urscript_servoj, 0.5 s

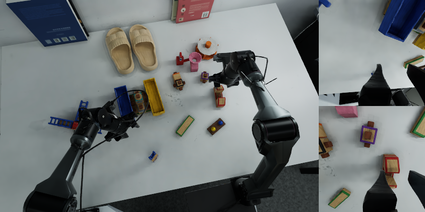R joints -4 118 -93 2 68 4, 413 -317 78, 0 0 -100, -13 -99 0, 47. L joints -23 102 -72 -25 60 -38, 295 86 97, -6 -38 -92, 44 -84 31, 51. Camera 118 13 930, 29 -6 -96, -19 -98 0
servoj([-0.0680, 2.0532, -1.6305, 0.0393, 1.1908, 0.0619]) # right
rq_move(136) # right
servoj([-0.3957, 1.7749, -1.2516, -0.4378, 1.0451, -0.6664]) # left
rq_move(124) # left

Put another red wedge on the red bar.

rq_move(135) # right
servoj([-0.4995, 1.7883, -1.2042, -0.5112, 1.1051, -0.9293]) # left
rq_move(121) # left
